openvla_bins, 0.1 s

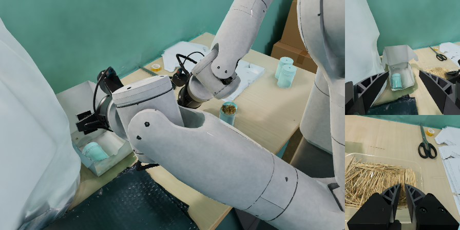R 28 -20 871, -31 27 91, 69 -59 42, 9. L -142 -10 589, -44 -6 89, 84 -37 40, 80. Camera 616, 0 -73 -68

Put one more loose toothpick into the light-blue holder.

128 128 128 128 128 128 21 128 128 128 128 128 128 255
